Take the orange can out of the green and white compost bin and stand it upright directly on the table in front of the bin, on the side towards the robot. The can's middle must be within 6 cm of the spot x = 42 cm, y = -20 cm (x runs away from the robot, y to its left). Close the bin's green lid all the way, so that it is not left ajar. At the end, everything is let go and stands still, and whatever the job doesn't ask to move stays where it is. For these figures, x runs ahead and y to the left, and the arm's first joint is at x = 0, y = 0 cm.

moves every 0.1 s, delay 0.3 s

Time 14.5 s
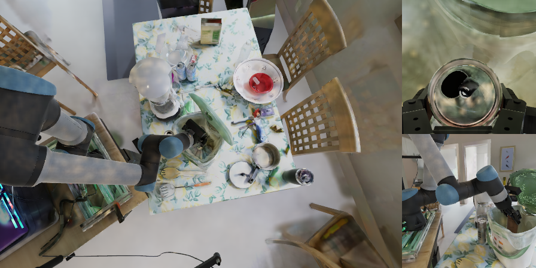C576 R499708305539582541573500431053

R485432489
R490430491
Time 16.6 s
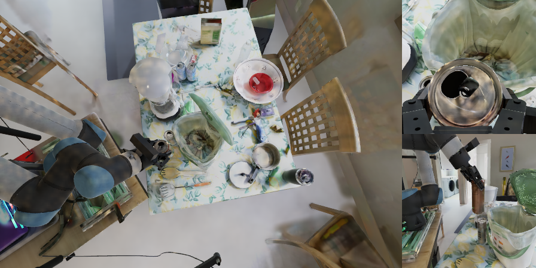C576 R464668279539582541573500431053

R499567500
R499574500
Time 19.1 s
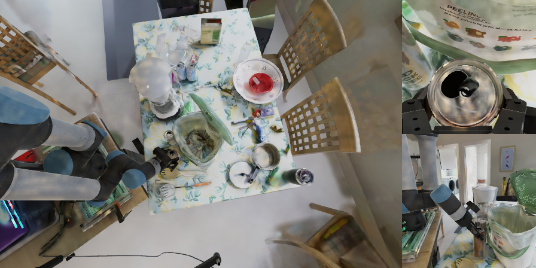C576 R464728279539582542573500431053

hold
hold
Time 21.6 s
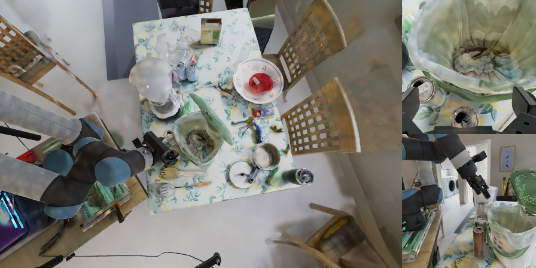C576 R472672283536587535570500428085

R542451527491506510500
R545455529492505509500
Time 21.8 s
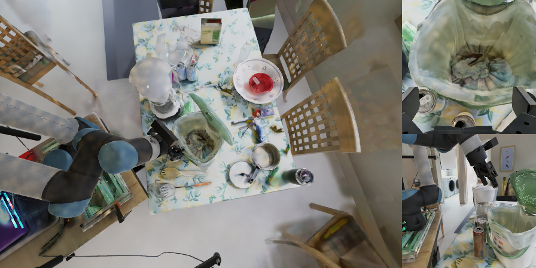C576 R479662288532590529567501426085

R547458531492505508500
R552471535495504506500
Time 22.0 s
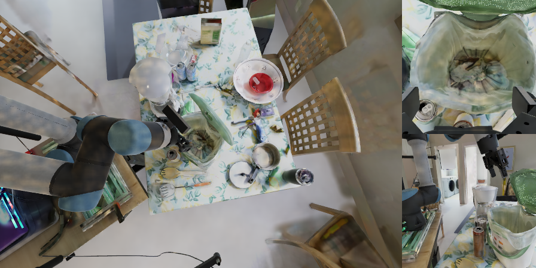C576 R487652293527593523564501423085

R556482538496503505500
R557497539
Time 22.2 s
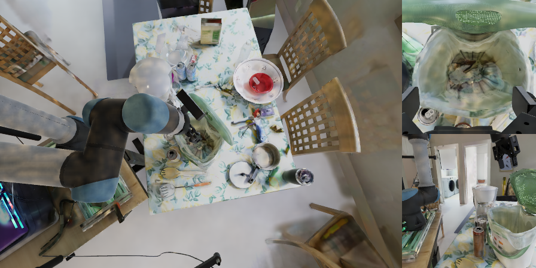C576 R495644298523596518562500421085

R555503538
R542519529
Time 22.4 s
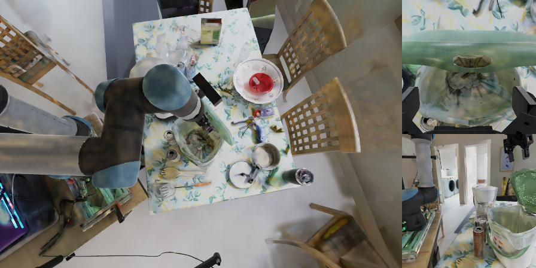C576 R505640305520597515560500420085

R531530521
R515541510
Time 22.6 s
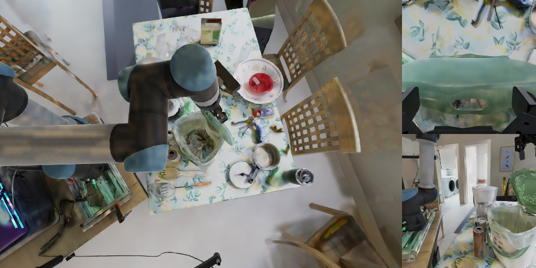C576 R515640312520597514560499420085

R507546504
R501538500
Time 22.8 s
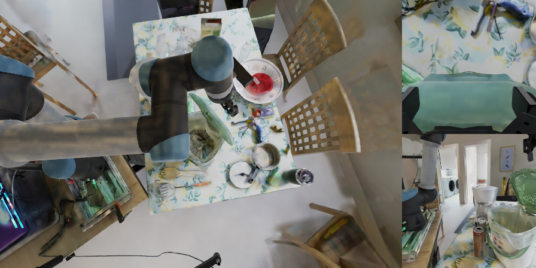C576 R522644316520597514560499420085

R500527500
R500513500
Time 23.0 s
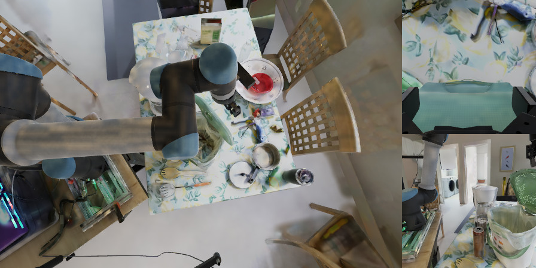C576 R523651317520597514560499420085

R500508500
R501504500
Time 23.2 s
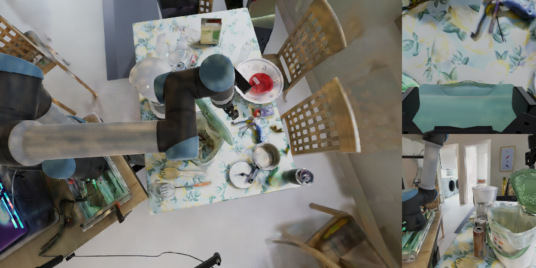C576 R523656317520597514560499420085

R501504500
R500504500
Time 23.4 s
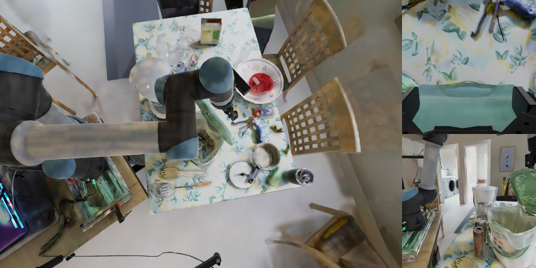C576 R523657317520597514560499420085

R500503500
R500502500
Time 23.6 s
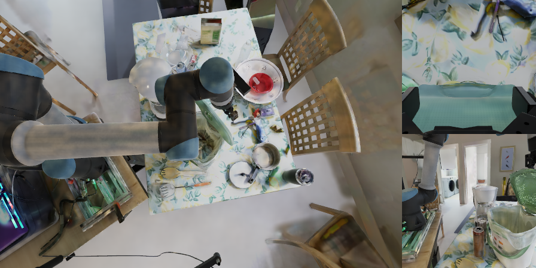C576 R523658317520597514560499420085

hold
hold
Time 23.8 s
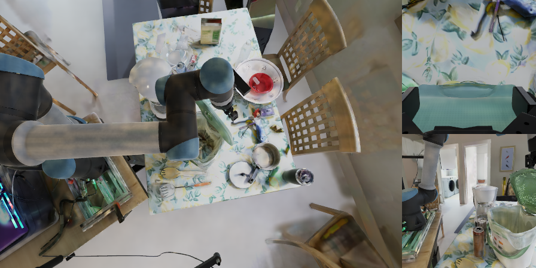C576 R523658317519597514560500420085

hold
hold
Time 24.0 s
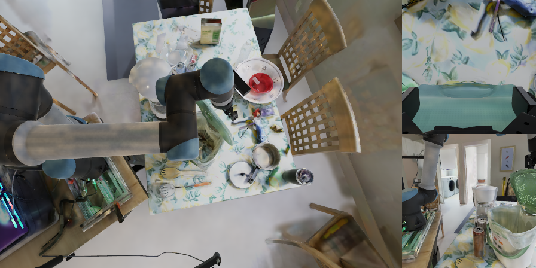C576 R523658317519597514560500420085

R495500497
R491501493
R482501486
R476500482
R470500478
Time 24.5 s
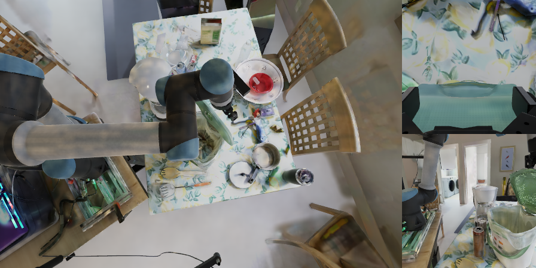C576 R522659316519597514560500420085

R469502477
R466507474
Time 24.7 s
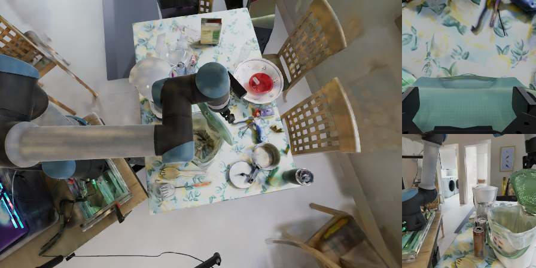C576 R518660313519597514560500420085

R464511472
R460521469
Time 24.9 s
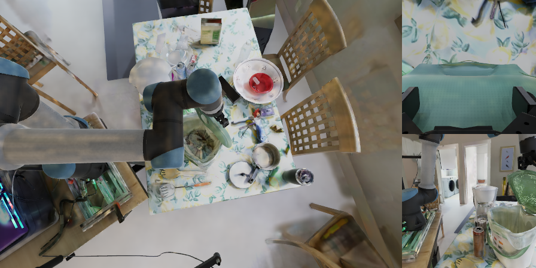C576 R512660309519597514560500420085

R458528468
R459541469
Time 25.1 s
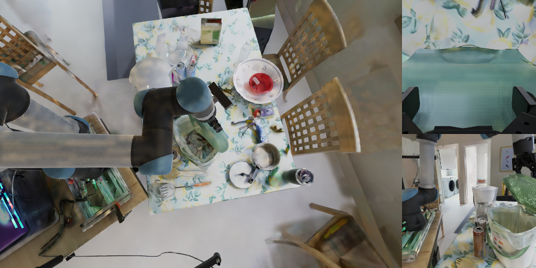C576 R506663304519597514560500420085

R462547471
R472551479
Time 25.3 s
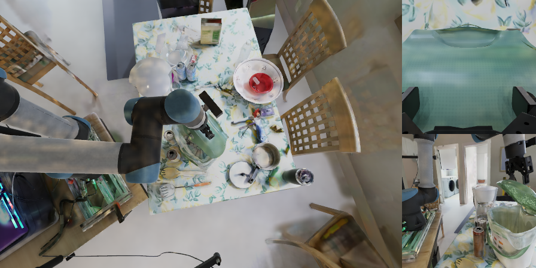C576 R498668298519597514560500420085

R481549486
R490543493
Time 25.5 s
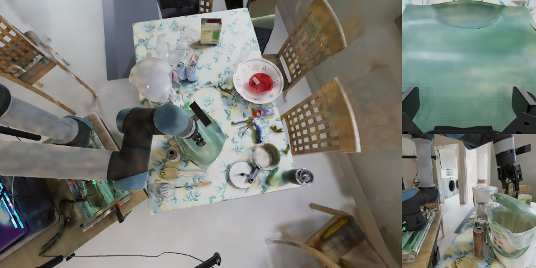C576 R491677293519597514560500420085

R493538494
R497525497
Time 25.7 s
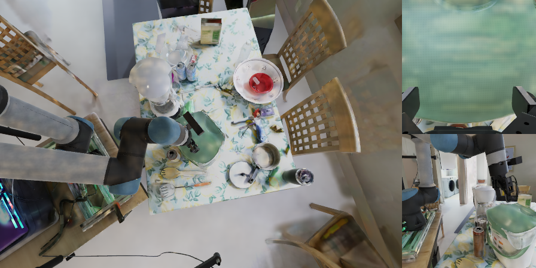C576 R487686290519597514560500420085

R498517498
R499509500
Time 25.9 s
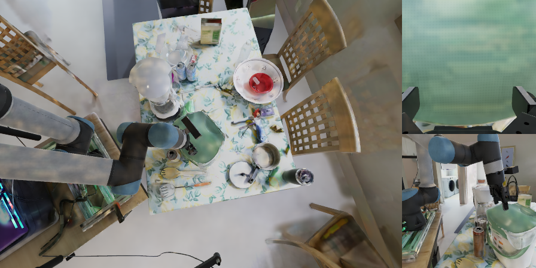C576 R486694289519597514560499420085

R499508500
R500505500
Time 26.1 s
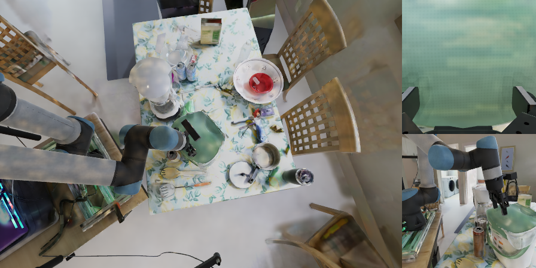C576 R486697289519597514560499420085

R500503500
hold
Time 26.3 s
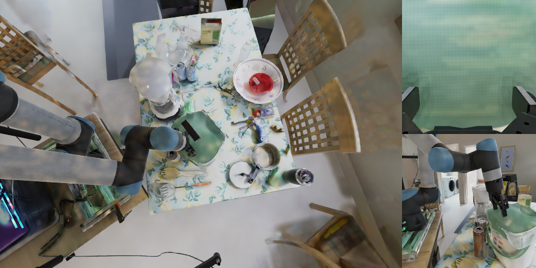C576 R485699289519597514560499420085

hold
hold
